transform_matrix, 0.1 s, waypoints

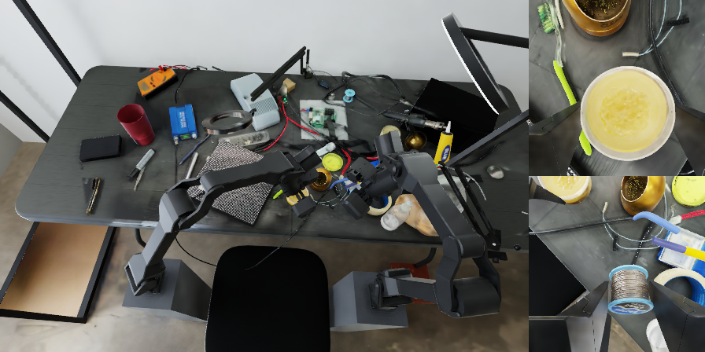R 251 -253 142, 18 22 -96, 75 -66 -2, 32. L 287 -85 56, 17 -28 -94, -87 -50 -1, 66. Camera -122 -6 880, 50 3 -87, 7 -100 0
right matrix: 0.640 0.748 0.178 0.251 0.714 -0.664 0.222 -0.253 0.284 -0.015 -0.959 0.142; gripper: 0.032
left matrix: 0.469 -0.867 0.168 0.287 -0.820 -0.498 -0.282 -0.085 0.328 -0.005 -0.945 0.056; gripper: 0.066

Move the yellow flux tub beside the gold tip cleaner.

right matrix: 0.645 0.741 0.187 0.252 0.707 -0.672 0.221 -0.252 0.289 -0.010 -0.957 0.142; gripper: 0.025
left matrix: 0.466 -0.867 0.174 0.308 -0.819 -0.498 -0.286 -0.095 0.334 -0.009 -0.942 0.049; gripper: 0.061
